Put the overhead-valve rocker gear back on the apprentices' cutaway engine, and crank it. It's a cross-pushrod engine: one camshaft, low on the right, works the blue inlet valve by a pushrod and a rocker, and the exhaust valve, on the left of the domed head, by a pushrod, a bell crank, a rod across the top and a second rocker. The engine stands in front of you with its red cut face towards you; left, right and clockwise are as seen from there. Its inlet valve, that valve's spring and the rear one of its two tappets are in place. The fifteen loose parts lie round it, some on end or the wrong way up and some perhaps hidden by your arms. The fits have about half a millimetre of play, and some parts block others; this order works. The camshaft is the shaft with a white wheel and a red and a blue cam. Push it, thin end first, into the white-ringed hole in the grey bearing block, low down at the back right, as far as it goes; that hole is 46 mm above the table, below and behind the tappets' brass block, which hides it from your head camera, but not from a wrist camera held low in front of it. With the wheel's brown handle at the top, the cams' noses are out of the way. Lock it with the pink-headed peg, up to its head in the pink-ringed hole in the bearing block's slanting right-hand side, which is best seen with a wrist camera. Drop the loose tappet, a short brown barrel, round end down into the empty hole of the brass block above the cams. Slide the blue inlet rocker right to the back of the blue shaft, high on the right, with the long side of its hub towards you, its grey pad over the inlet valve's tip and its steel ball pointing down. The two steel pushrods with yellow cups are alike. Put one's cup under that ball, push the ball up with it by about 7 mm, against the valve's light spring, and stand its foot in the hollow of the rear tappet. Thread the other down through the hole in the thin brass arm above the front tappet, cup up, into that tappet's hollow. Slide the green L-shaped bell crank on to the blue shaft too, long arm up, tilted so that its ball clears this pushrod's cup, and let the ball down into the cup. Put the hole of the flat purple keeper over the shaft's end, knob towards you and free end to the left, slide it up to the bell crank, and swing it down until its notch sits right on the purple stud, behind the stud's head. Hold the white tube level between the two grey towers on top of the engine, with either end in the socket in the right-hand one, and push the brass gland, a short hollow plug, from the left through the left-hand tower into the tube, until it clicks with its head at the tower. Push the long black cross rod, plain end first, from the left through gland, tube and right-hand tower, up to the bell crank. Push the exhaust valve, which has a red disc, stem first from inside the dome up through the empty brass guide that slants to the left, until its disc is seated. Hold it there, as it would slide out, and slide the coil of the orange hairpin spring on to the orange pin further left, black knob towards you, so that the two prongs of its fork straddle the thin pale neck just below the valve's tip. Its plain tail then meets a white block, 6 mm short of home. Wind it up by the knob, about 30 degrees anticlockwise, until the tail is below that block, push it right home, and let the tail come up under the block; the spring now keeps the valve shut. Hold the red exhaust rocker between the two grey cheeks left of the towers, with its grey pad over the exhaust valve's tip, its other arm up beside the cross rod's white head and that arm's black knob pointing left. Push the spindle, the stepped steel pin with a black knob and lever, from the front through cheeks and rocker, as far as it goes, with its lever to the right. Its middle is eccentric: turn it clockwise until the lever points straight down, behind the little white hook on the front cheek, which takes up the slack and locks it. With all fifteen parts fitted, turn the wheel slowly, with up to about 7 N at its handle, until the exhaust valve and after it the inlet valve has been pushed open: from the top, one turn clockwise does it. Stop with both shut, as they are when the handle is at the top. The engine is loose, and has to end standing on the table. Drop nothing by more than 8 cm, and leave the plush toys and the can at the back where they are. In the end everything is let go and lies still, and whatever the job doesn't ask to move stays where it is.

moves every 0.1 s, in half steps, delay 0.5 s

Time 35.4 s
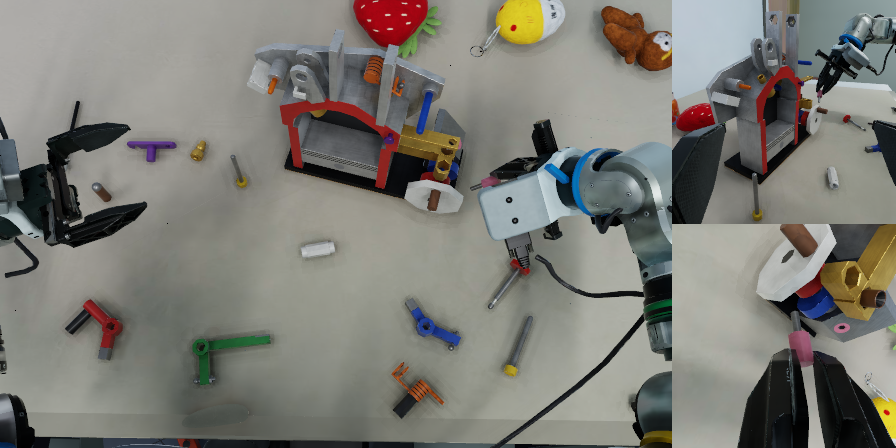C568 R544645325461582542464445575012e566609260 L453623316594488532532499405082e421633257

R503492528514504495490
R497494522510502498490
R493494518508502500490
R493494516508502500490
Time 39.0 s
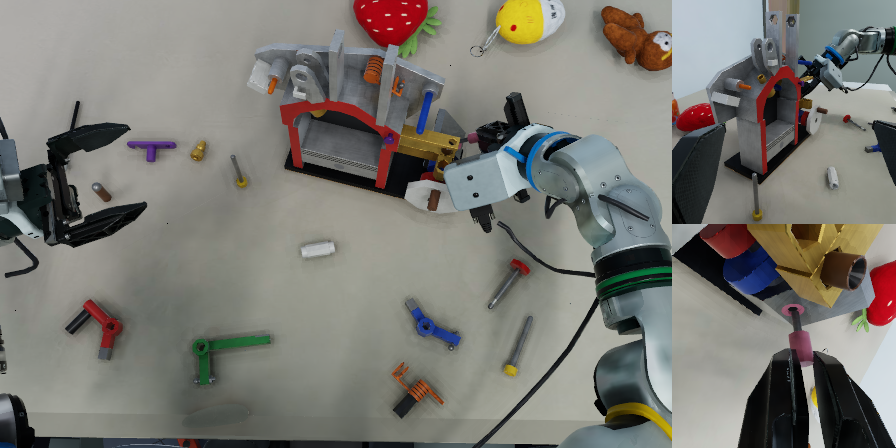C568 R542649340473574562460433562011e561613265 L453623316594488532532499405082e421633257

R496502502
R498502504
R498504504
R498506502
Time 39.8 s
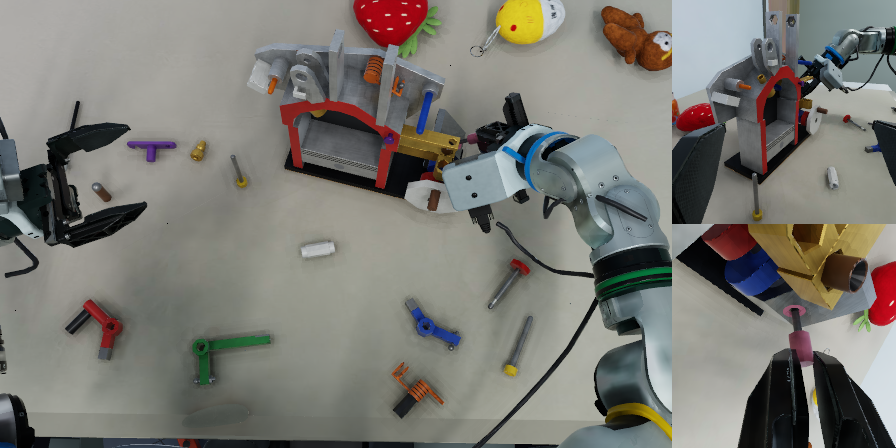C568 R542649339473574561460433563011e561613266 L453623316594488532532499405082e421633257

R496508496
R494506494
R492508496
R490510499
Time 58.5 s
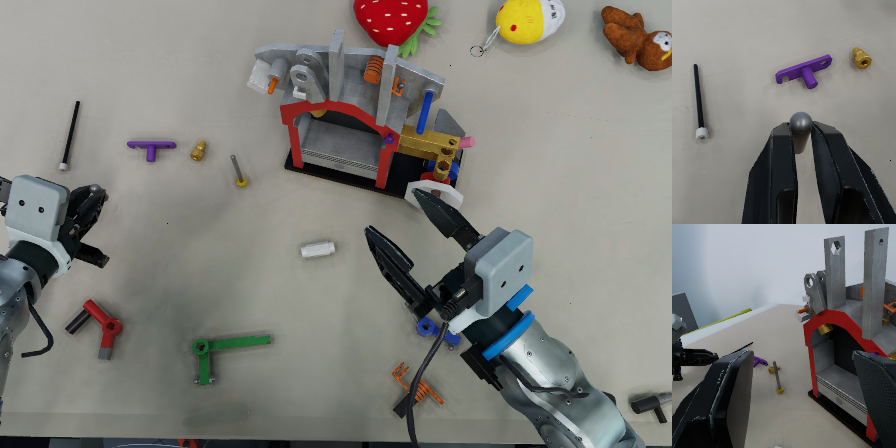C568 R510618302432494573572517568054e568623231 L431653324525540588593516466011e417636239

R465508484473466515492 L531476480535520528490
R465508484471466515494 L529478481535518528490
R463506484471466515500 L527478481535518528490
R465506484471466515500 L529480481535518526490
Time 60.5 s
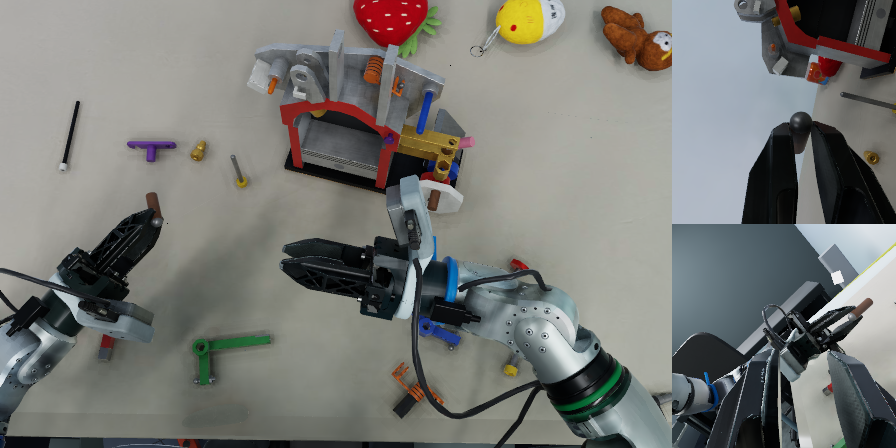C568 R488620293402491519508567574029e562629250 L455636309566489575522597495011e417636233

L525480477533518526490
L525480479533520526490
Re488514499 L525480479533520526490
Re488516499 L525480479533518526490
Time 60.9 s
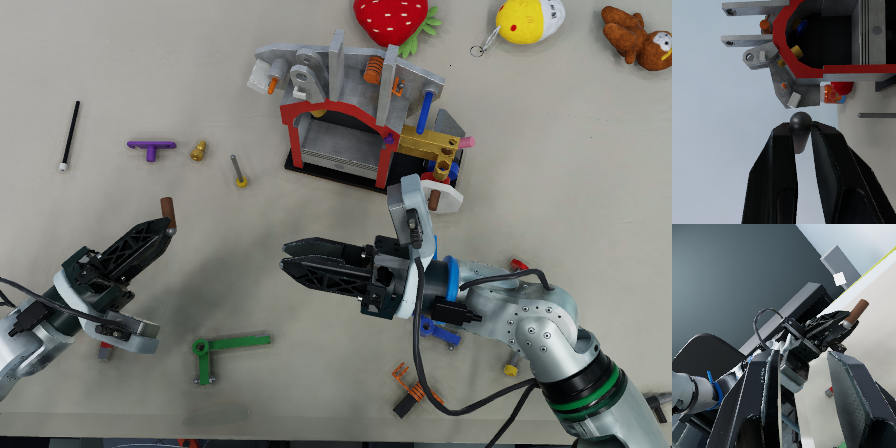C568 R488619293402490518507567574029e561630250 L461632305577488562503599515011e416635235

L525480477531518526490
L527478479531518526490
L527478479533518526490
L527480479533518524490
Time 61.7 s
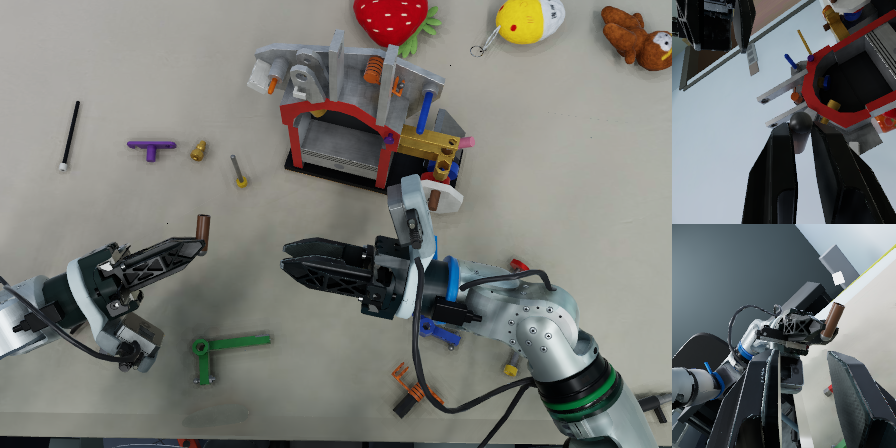C568 R488619293402490518507567574029e560632250 L471626298592498539479581554011e413631241

L509494490512508509490
L510494492510508507490
L510492492510508509490
L511492489513508511490
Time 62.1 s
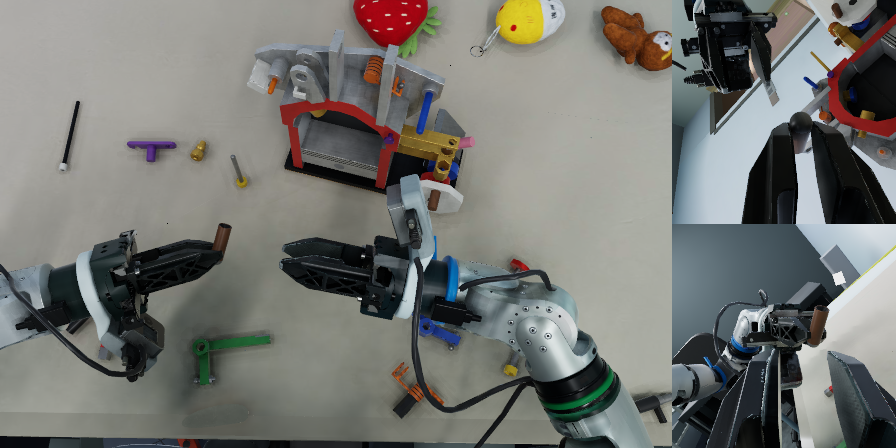C568 R488619293402490518507567574029e559633250 L475623295595506529474565571011e412628244

Re488512501 L511492489513508511490
Re488514501 L508494494510506507490
L504496496504504504490
hold
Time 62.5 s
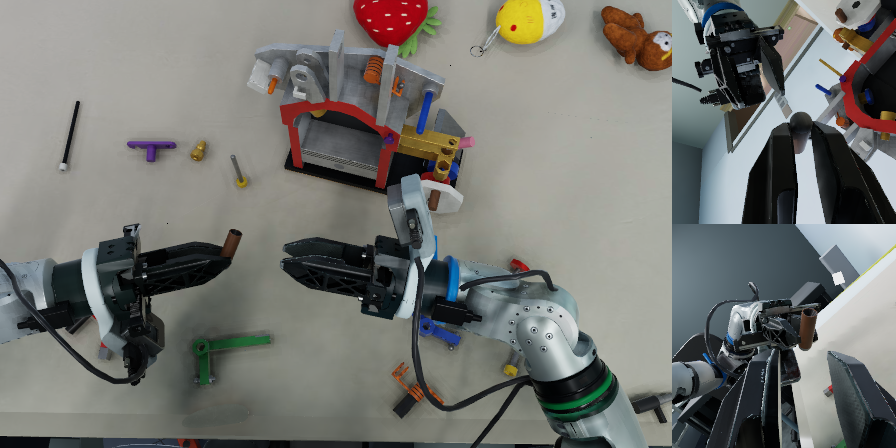C568 R488619293402490518507567574029e558634250 L477622293596511525474557578011e412626246

hold
hold
hold
R482500501500502506500
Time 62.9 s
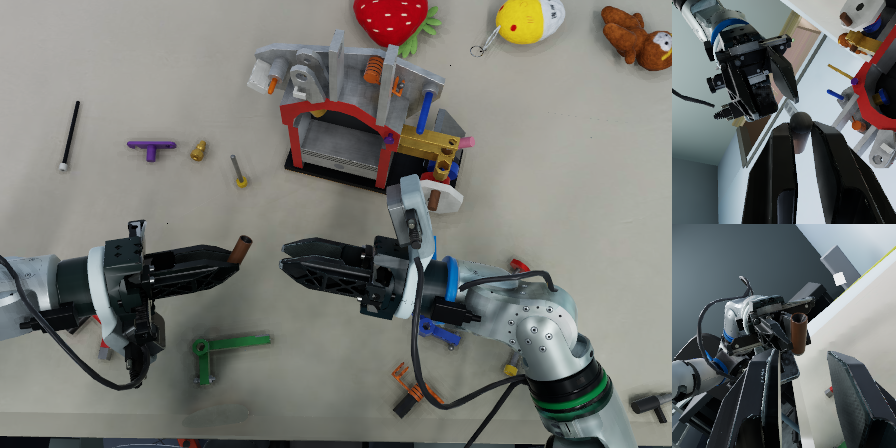C568 R488619293402490518507567574029e557635250 L479621292596515522473550582011e411624248

R470500503500504510500
R470500501500504510500
R474500501
R476500499500502504500
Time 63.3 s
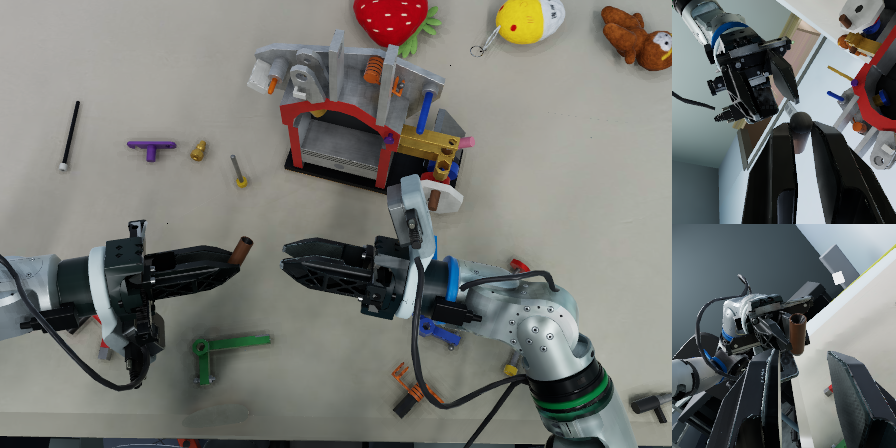C568 R488619293402490518507567574029e556636250 L479621292596515522474550582011e411624248

R476498499
R482496499
R482496499
R482494499e476512507
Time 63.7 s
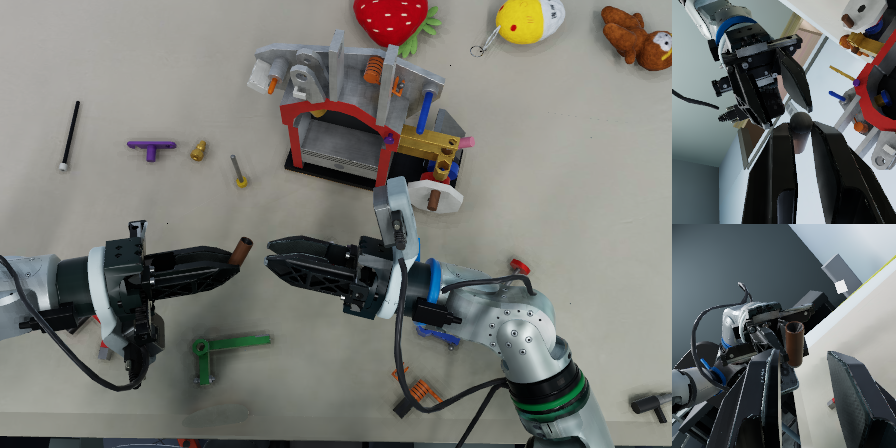C568 R484620294403486521506568573029e553639250 L479621292597515521474551582011e411624248

R480496499e474514507
R486498499
R492500500500500500471
R496498498500498502471
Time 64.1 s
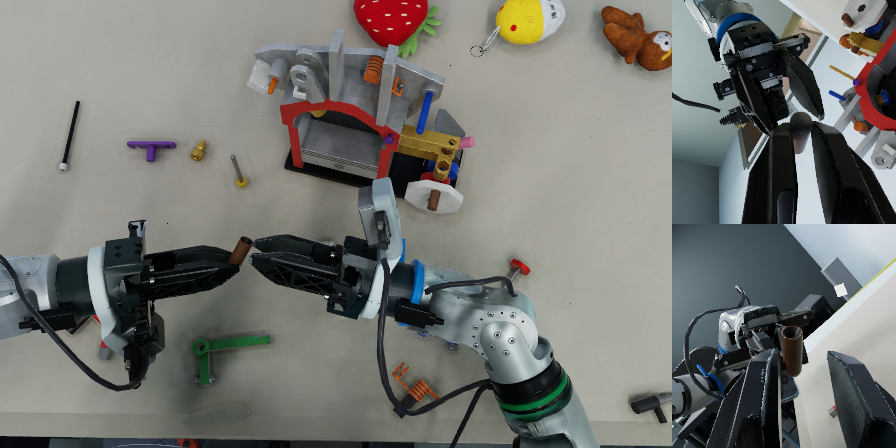C568 R481620294404485522506568573029e551640251 L479621292597515522474551582011e411624248

R496500500500498500485
R498502500500500500489
R498502500500500500489
R498502500500500500489
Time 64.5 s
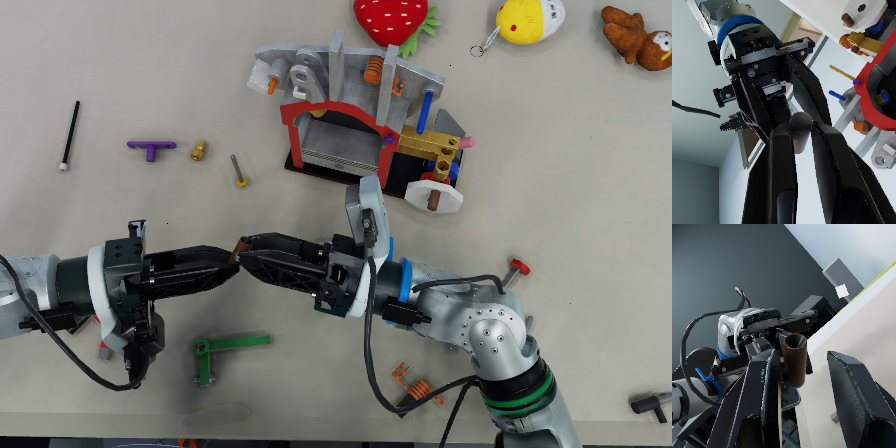C568 R479619294404484522505568573022e548642252 L479621292596515522474551582011e411624248

R498500500
hold
hold
hold
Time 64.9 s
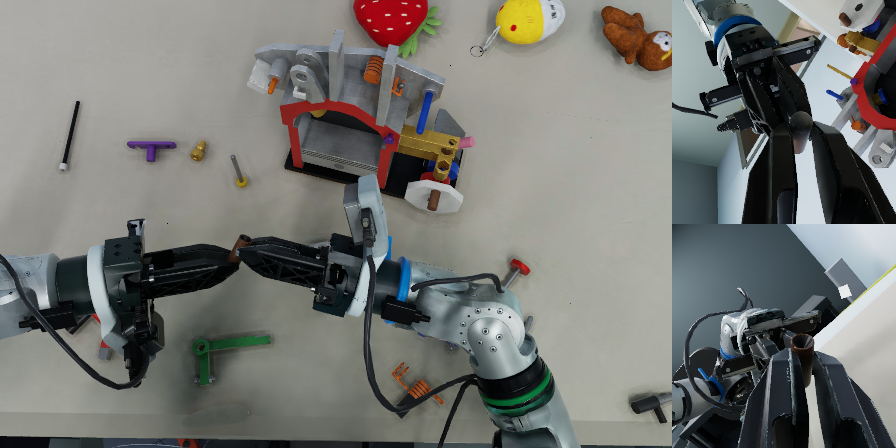C568 R479619294404483521504568573011e548642252 L478621292596515522473551582011e411624248

L502500498500502500514
L502500498500500500510
L502500500500500500507
L498502504
L498502504
L498502504
L484500501
L474498499
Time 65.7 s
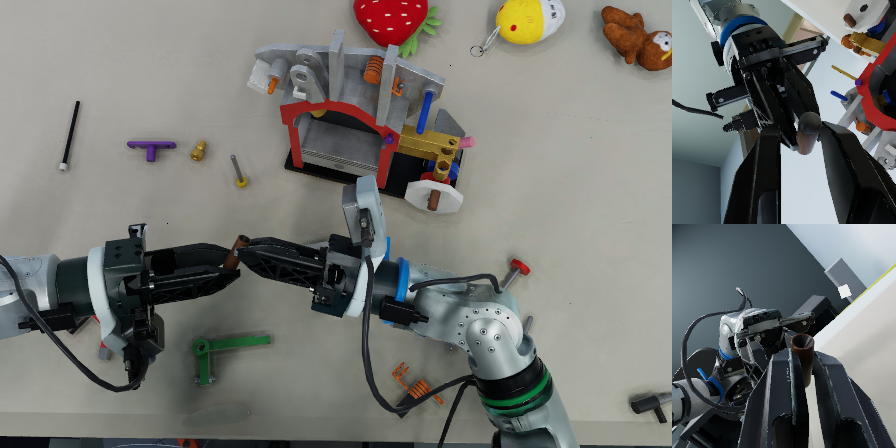C568 R478619294404484521505568573011e547642252 L479621291597514521474550582021e411624248

L468496498
L478496501
L480498503
L480500501
L478502501
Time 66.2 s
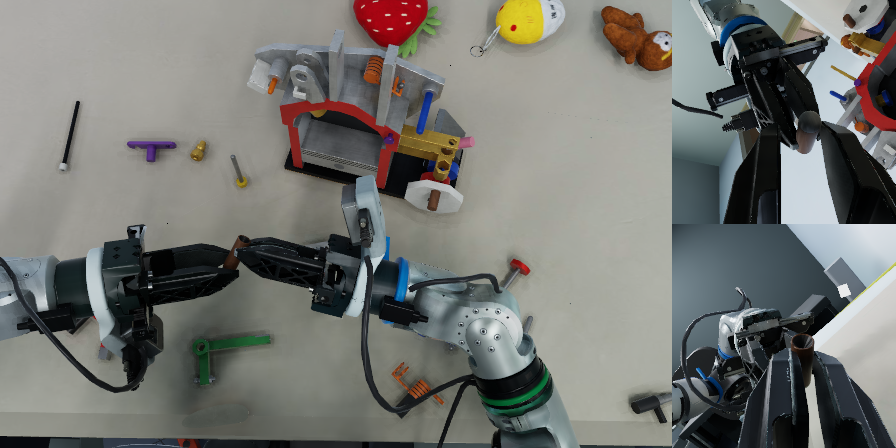C568 R478619294404484521505568573011e547642252 L477621291597514521475552582021e411624247

L478500501
L478500503
L480500501
L486502503
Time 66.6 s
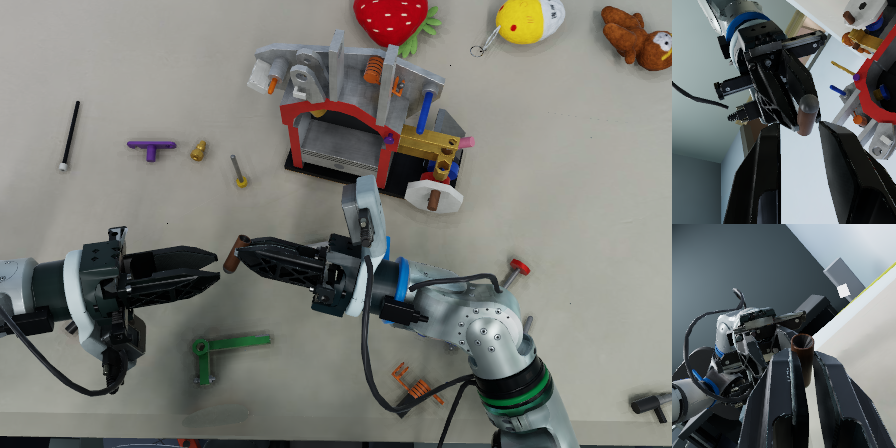C568 R478619294404484521505568573011e547642252 L474620290597513521475552582021e410623244

L492502504
L494504504
L494504504
L496504504
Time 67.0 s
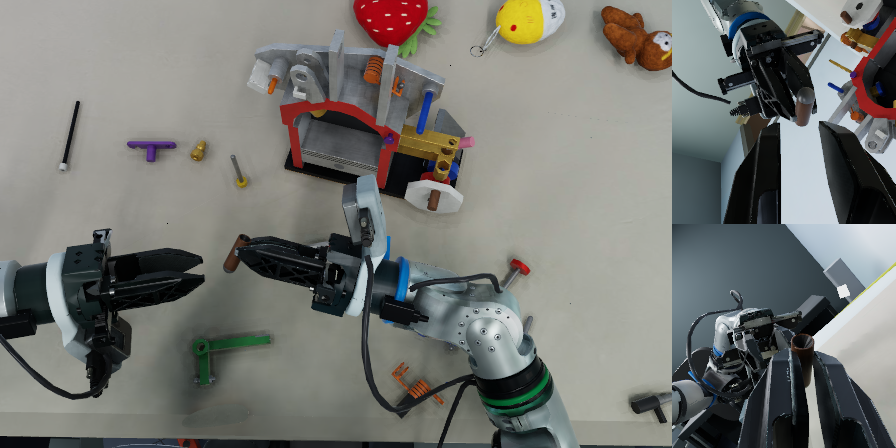C568 R478619294404484521505568573011e547642252 L471619290597513521475551582021e409622243

L496504504
L496504502
L496502502
L498502502
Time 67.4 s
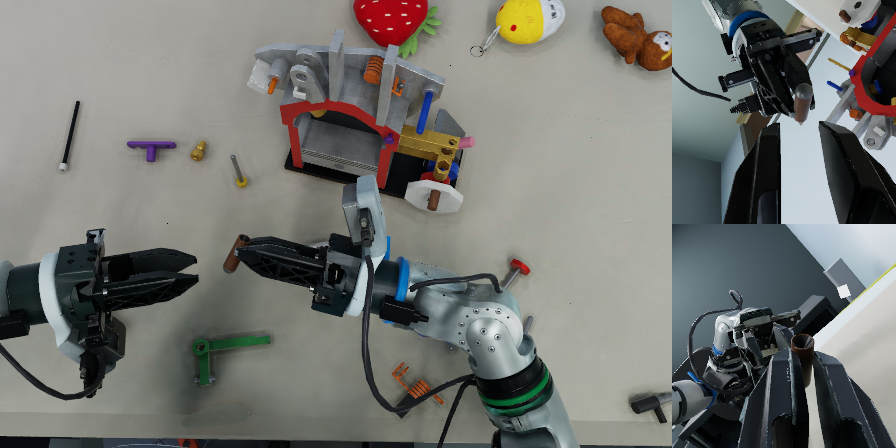C568 R478619294404484521505568573011e547642252 L470619290597513521475551582021e409622242

hold
hold
hold
R525508511503510490490
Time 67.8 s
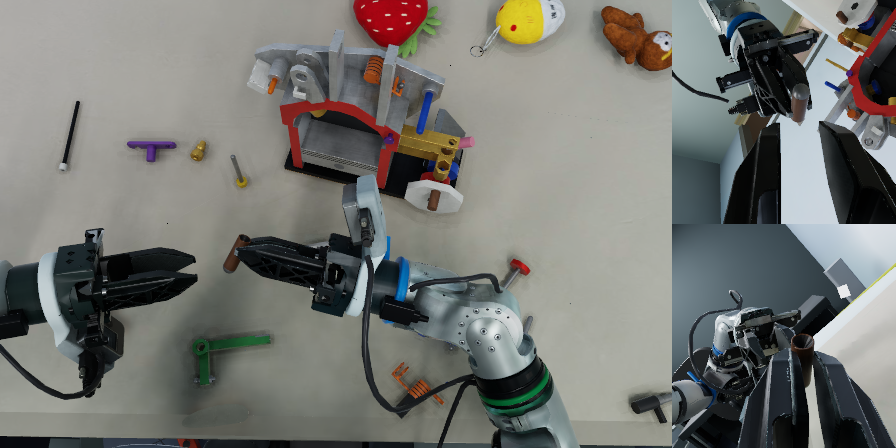C568 R478619294404484521505568573011e548642252 L470619290597514522474551582021e409622242

R547516522509520478490
R564522529512528469490 L502500504484498493510
R566522531512528469490 L504500510469498488510
R568522535512530469490 L506500510457498482510
R570524535512530467490 L506502510453498480506
R570524535514530467490 L506502510453498480508
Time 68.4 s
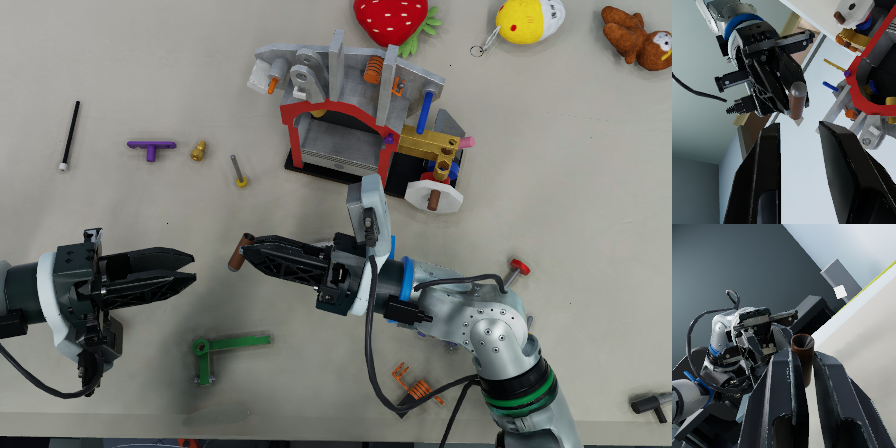C568 R482620296404489526512566574011e550641251 L470620290596515522474551582021e409621243

R572524536514532467490 L506500510453498480506
R574524538514532467490 L506500510453500480507
R576522538514532467490 L506500510453500478505
R576522538514532467490 L507500512453498478508
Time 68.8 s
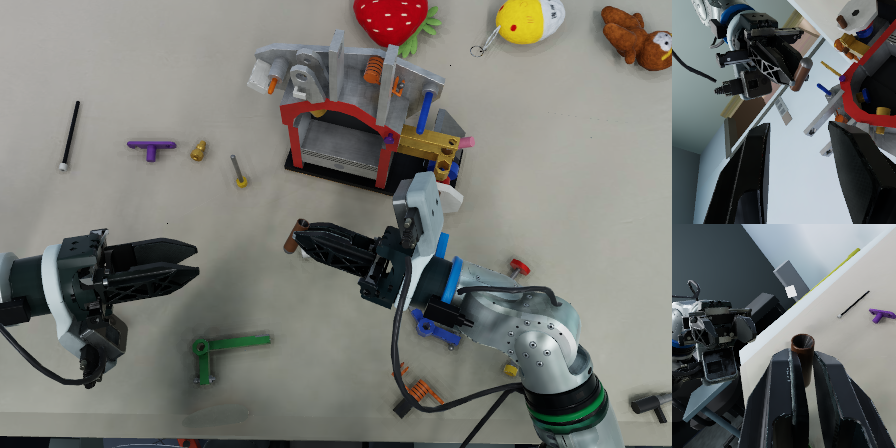C568 R494624301409504541536556575011e557637247 L470620292597512521477568570035e409620245

R576520538514532467490 L507500512453498480506
R578520538514532467490 L507500512453498480507
R580520538514532467490 L507498512453498478505
R580522538514534465490 L506498510453498478508
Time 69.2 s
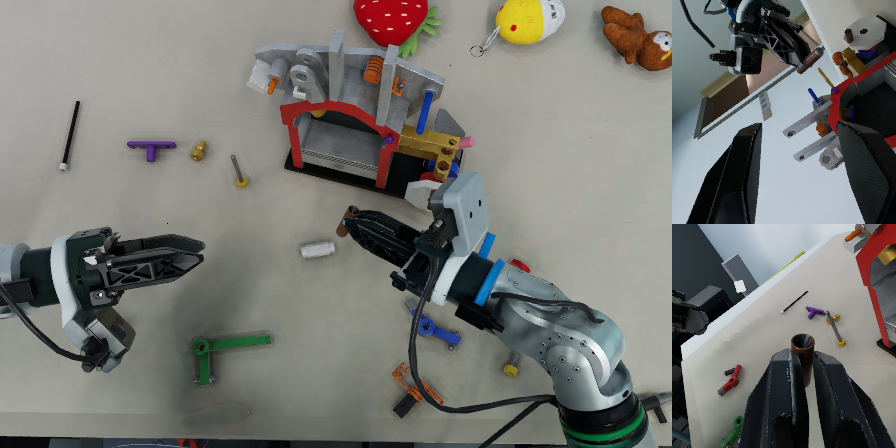C568 R506628307419517557558541570011e561634243 L471620295598507520484586549043e409619248

R582522540514534465490 L505496512455498478506
R576520540514532469490 L505496512455498478508
R568520541513528471490 L505496512455498478505
R542520544507520480490 L507496512455498478507
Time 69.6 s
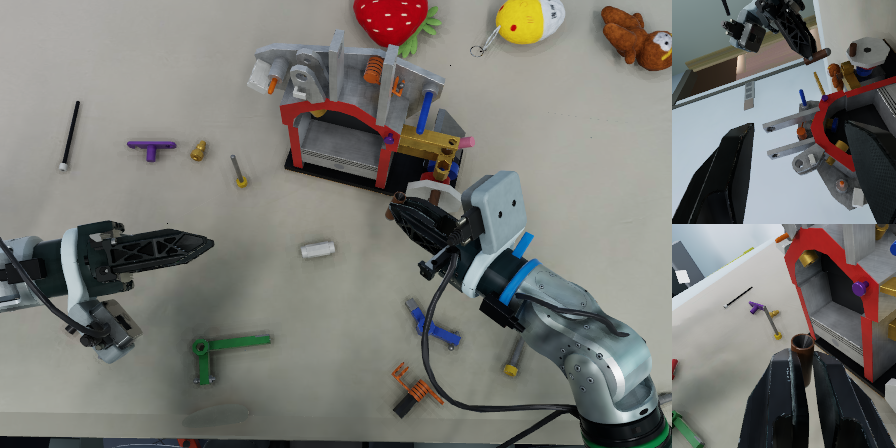C568 R516631311431524568573527563011e563631240 L472621297598503520492596526051e410618251

R522520547503512488490 L505496514455498478505
R514514531502508494490 L505494516455498478508
R513514515500506496490 L505494516453498478506
R512506505 L505494516453496478508
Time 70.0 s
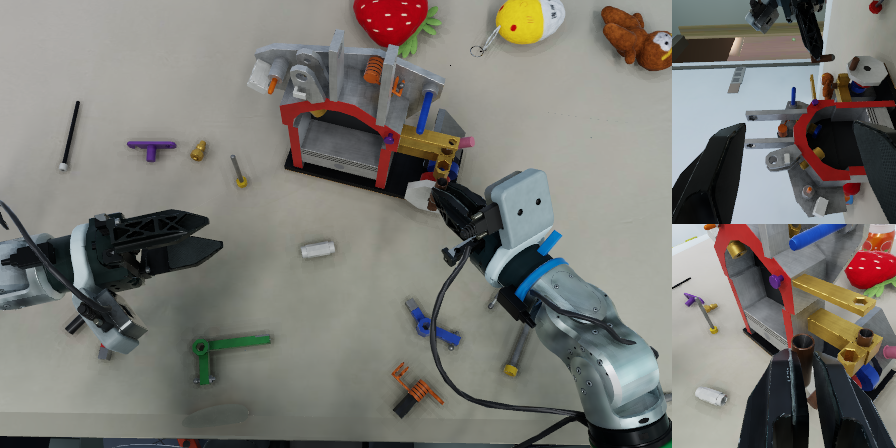C568 R528635317448529581585508552011e564631239 L473621299597498522503600500061e411618253

R510502503 L505496516455496478505
R510500503 L505494516455496478507
R510500503 L507492516457498478505
R508500504 L507494516455498478505
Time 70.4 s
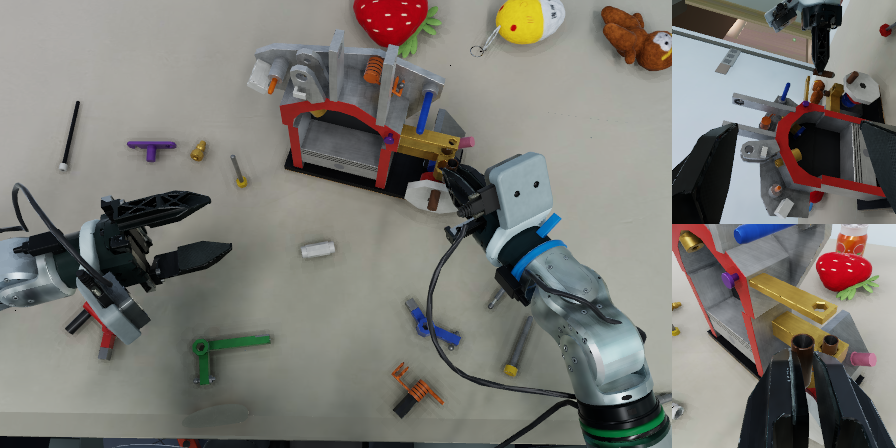C568 R530637323455530584588502547011e563631242 L474622301597494525513595473069e412618255

R506500502 L507494516455498478500
R504500502 L507494516455498478500
L507492516455498478500
L507492516457496478500
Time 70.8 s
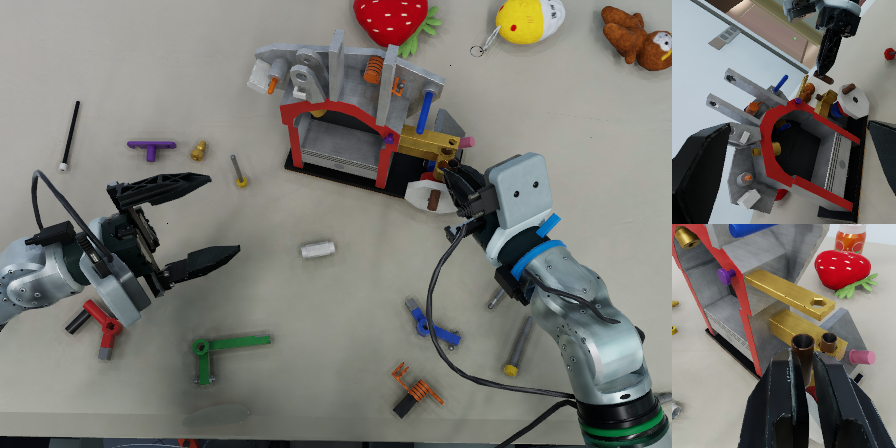C568 R531638323455530584588501547011e563631242 L475623304595491529524583449078e412618256

L507494514457496480500
L507494516457498480500
L507496516455498480500
L507494516455498478500
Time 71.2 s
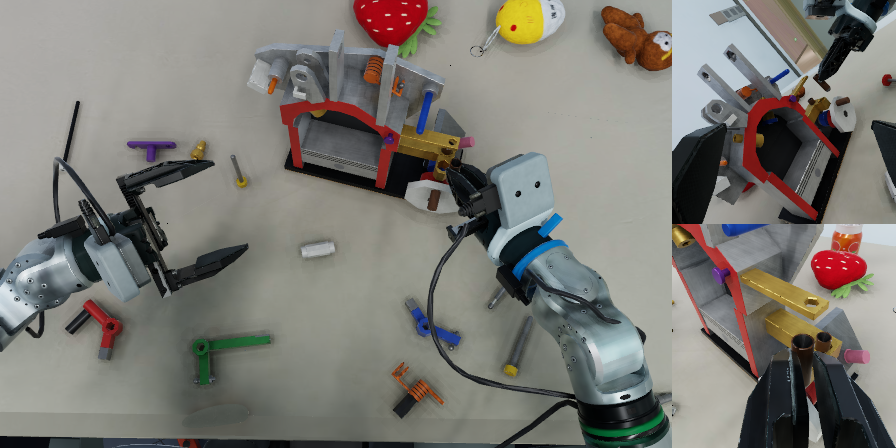C568 R532638324456530585589500546011e563631242 L476623307593489534533560427081e412618256

L507496514455498478500
L507494514457498480500
L507494514457498480500
L506494510471500487500
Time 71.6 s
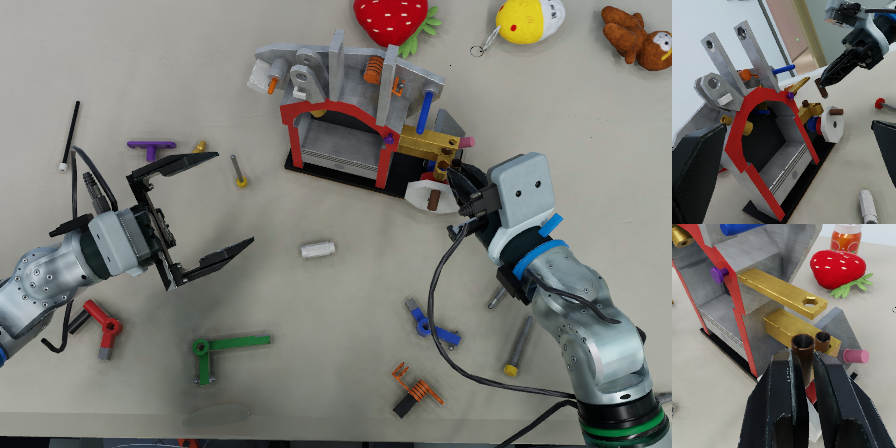C568 R532638324456530585589500546011e563631242 L477623309591489539540534415081e412617256

L504494504488500493500
L504492500
L504492500
L502492500
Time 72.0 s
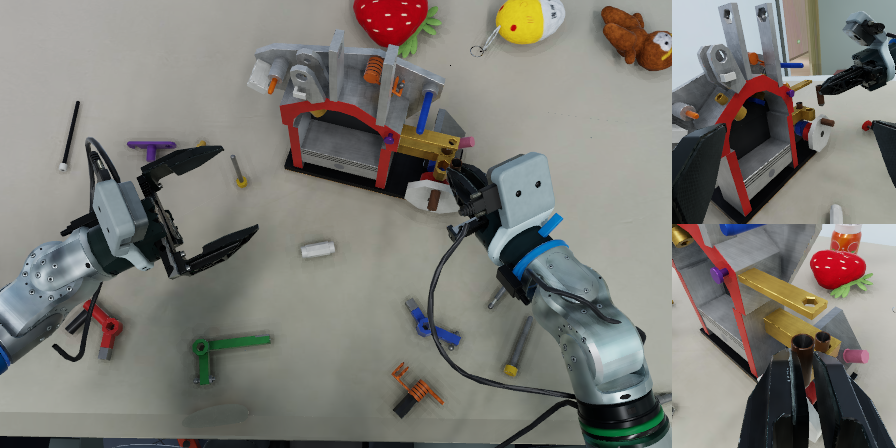C568 R532638324456530585589501546011e563632242 L478624312589490544545506411081e412617257

L502492500
L502492500
L502492500
L502494500
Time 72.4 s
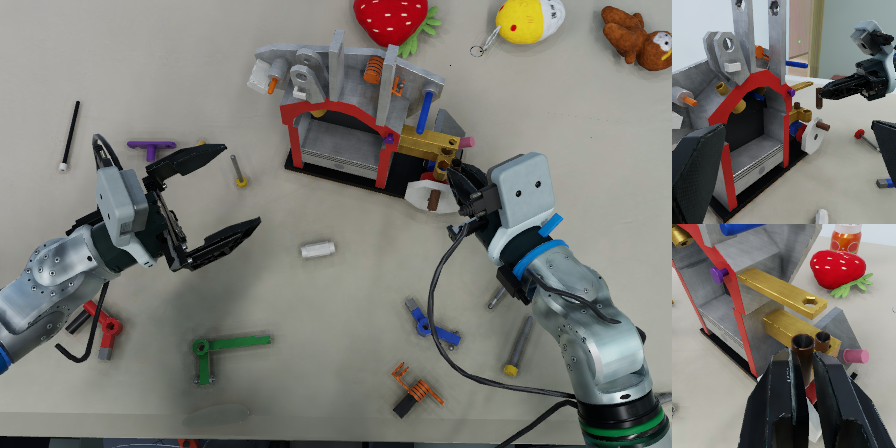C568 R532638324456530585589501546011e563632242 L478624312589491545545499411081e412616257

hold
hold
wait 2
R498502506502500500490
R497502514504500502490
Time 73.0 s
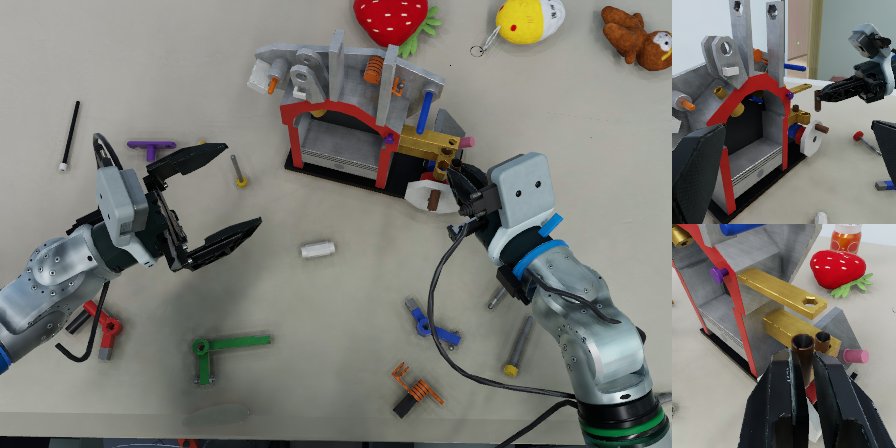C568 R532638324456530585589501546012e563632242 L479623312589490544544499410081e412616257

R495504518506500504490
R495508518506498504490
R495508516508498502490
R495508518508500502490
R495504510
R496502504
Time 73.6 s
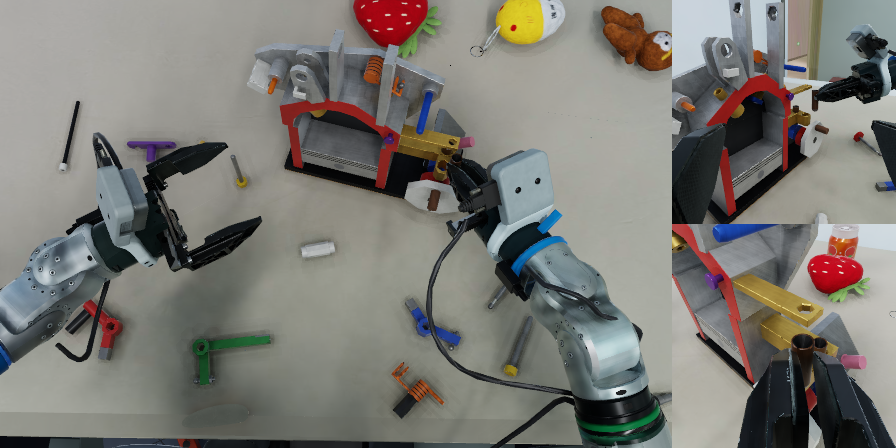C568 R531638326457528586589500545012e562632243 L479623312589490544544499410081e412616257

R496504498
R496506498
R498508498
R500512498
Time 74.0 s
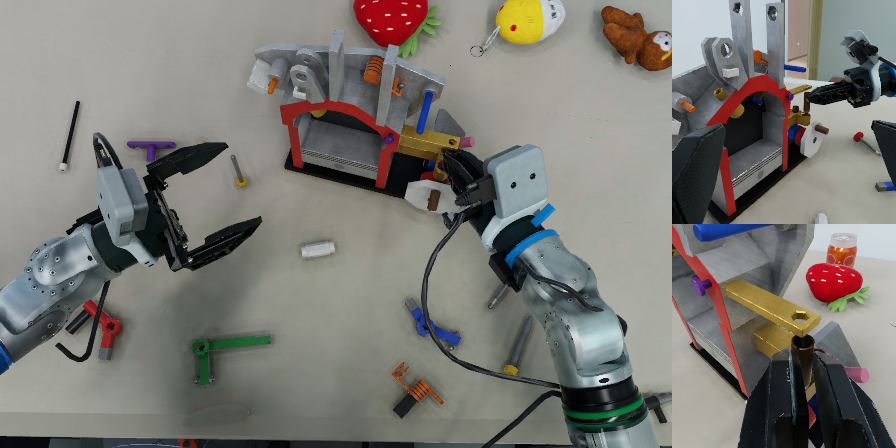C568 R531639329457523587590500545012e560634244 L479623312589490544544499410081e412616257

R500510496
R500506494
R498508494
R496508492
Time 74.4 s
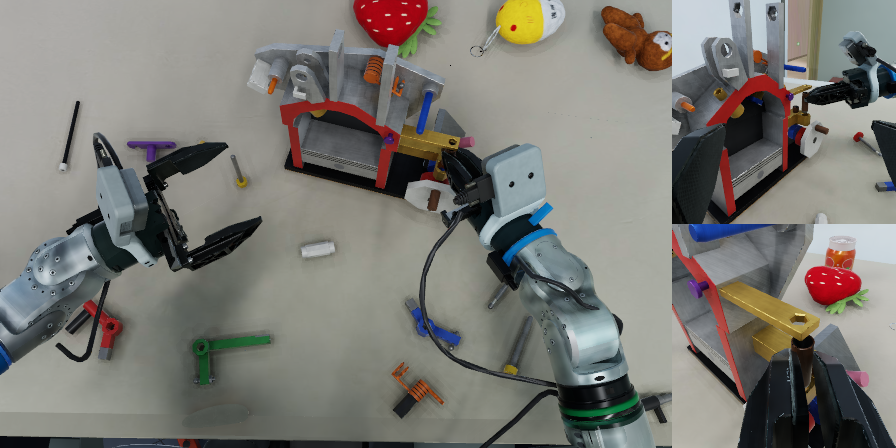C568 R531639329457522587589499545012e560634244 L479623312589490544544499410081e412616257

R496506494
R492506496
R492506498
R492504500
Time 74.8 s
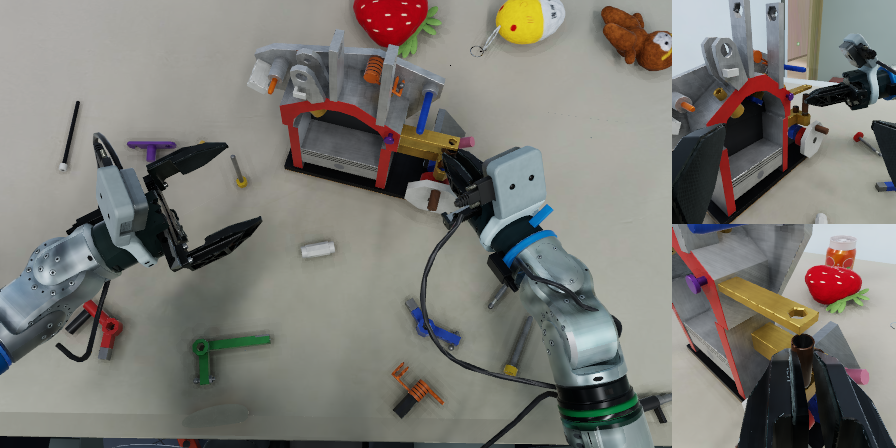C568 R531640329456522587589500545012e560635244 L479623312589490544544499410081e412616257

R494504502
R496502504
R500504504
R502504502
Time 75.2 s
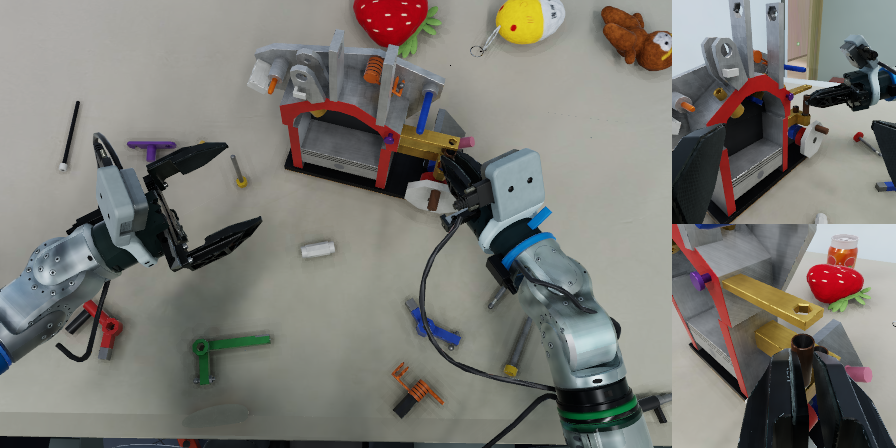C568 R530640329456522587589500545012e560635244 L479623312589490544544499410081e412616257

R504504500
R506504498
R506504496
R506504494
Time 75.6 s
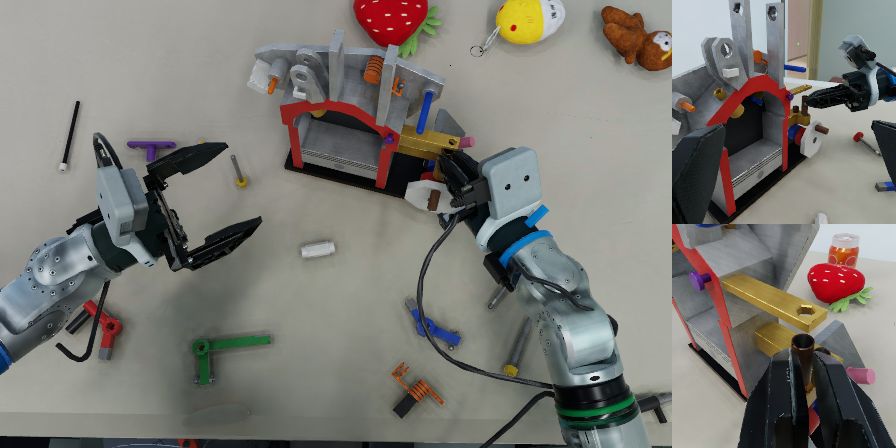C568 R530640329456522587589500546012e560635244 L479623312589490544544499410081e412616257

R502502496
R500502496
R500506498
R500508498
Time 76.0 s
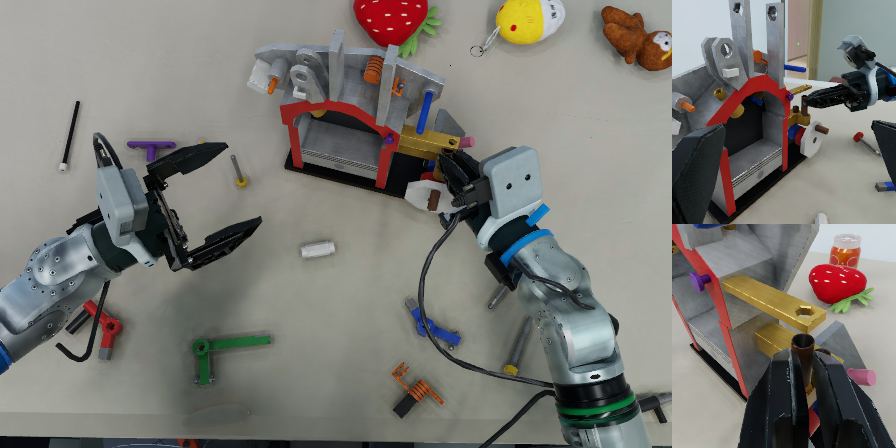C568 R530640329455522587589500546012e560635244 L479623312589490544544499410081e412616257

R500512498
R500514498
R500516498
R500516498
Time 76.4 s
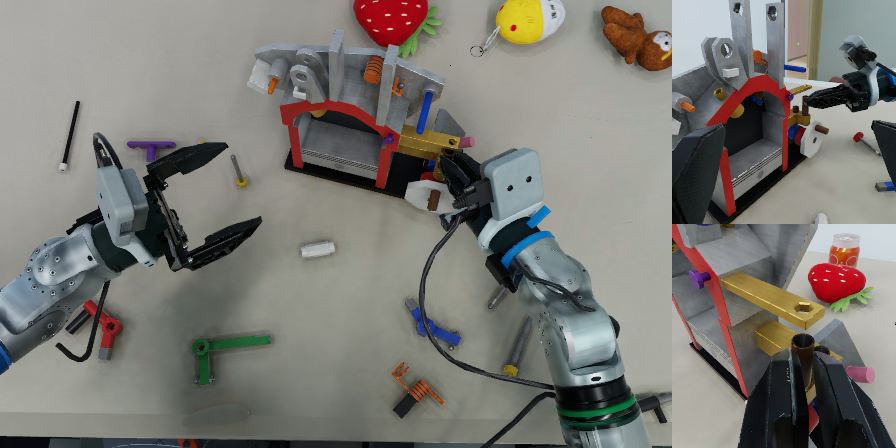C568 R530640329455522587589500546011e560635244 L479623312589490544544499410081e412616257

R500514498
R500510498
R500506498
R500506498
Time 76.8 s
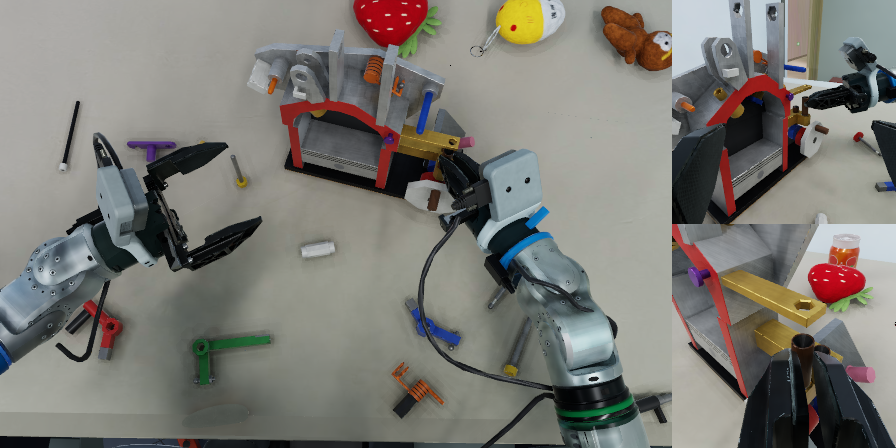C568 R530641329455522587589500546011e559635244 L479623312589490544544499410081e412616257

R500506498
R500506498
hold
hold
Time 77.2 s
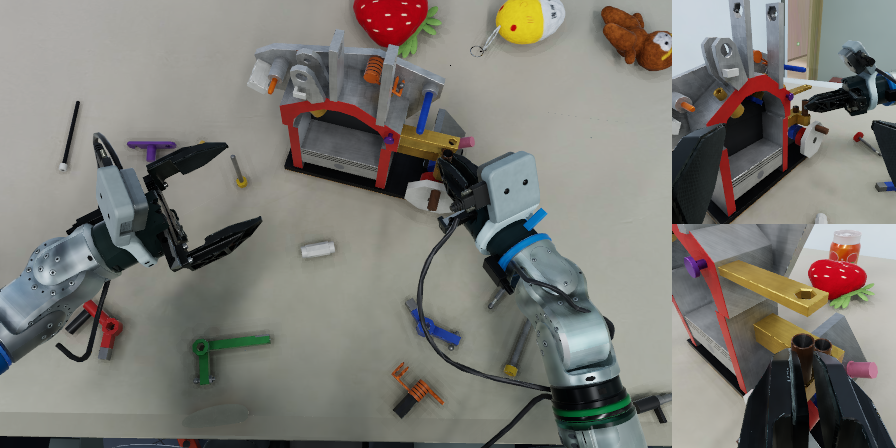C568 R530642329455522587589500546011e559636244 L479623312589490544544499410081e412616257

hold
R500502500
R500500500
R500500500500500500514
R500500500500500500508
R500496500502500500505
R500494502
R498494502
R498494502
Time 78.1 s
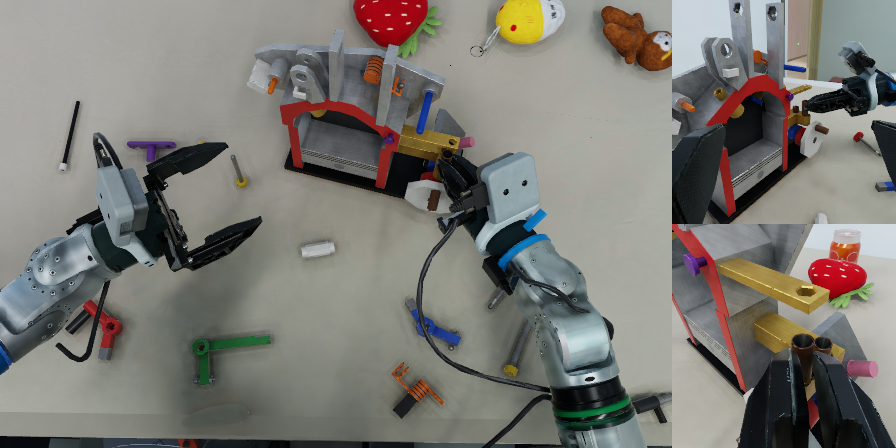C568 R530642329456523587589500546012e559636244 L479623312589490544544499410081e412616257

R504492492
R507492482
R511490477
R505488486
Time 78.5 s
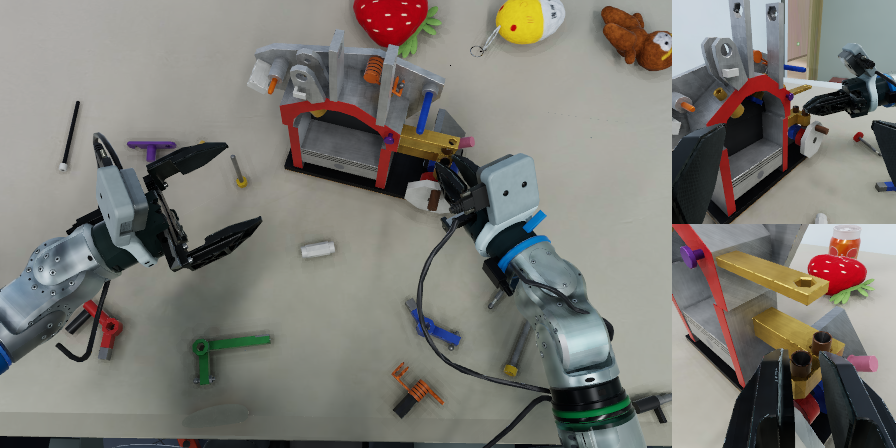C568 R531643329456523587589500545020e559636243 L479623312589490544544499410081e412616257

R503488490
R505490488
R507490486
R507490486
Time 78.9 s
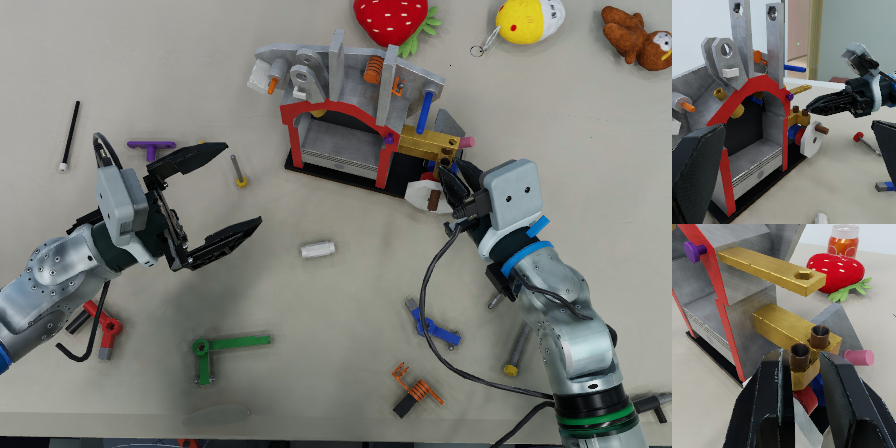C568 R532643326457523587589499545020e560635241 L479623312589490544544499410081e412616257

R505490486
R503492490
R502492494
R500494498
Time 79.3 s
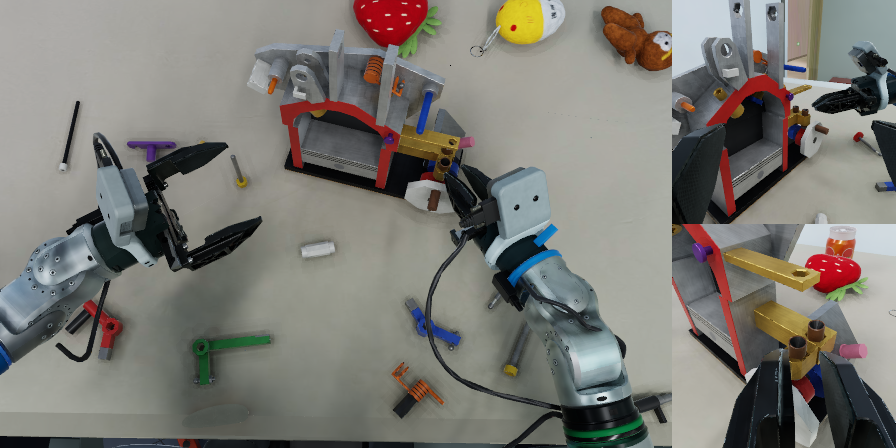C568 R533642324457523587590499545020e561635239 L479623312589490544544499410081e412616257

R500496498
hold
hold
hold
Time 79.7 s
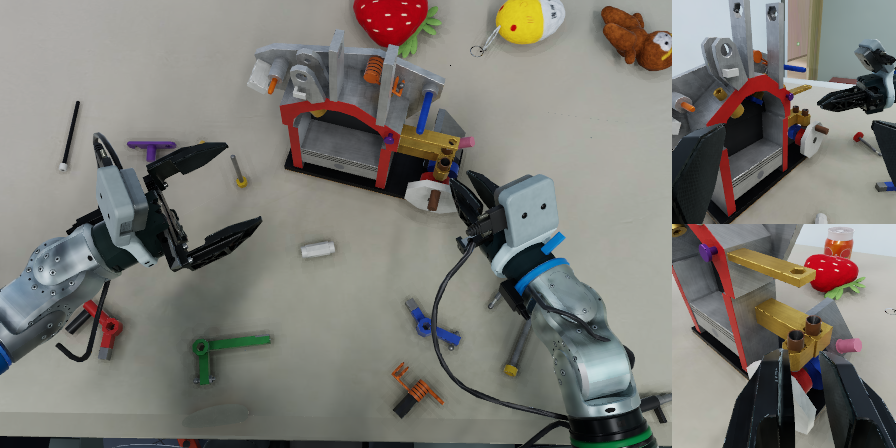C568 R534641323457523587589499545020e561634237 L479623312589490544544499410081e412616257

hold
hold
hold
R499508478492488490508
R498516456483478483508
